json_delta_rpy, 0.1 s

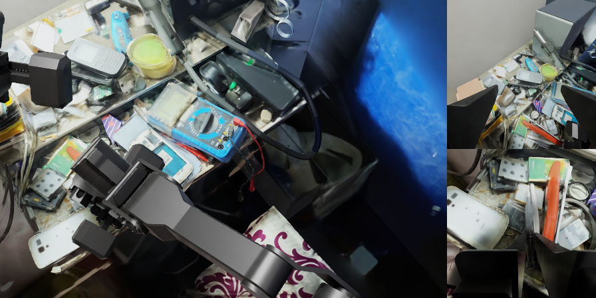R 243 227 23, 16 51 -84, 95 -30 0, 9. L 353 317 279, 77 3 -63, 2 -100 -2, 86. Camera 61 -9 785, 38 7 -92, 18 -98 0

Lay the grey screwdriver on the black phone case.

{"right": {"position": {"x": 2.3, "y": -6.2, "z": 14.6}, "grip": 0.02}}
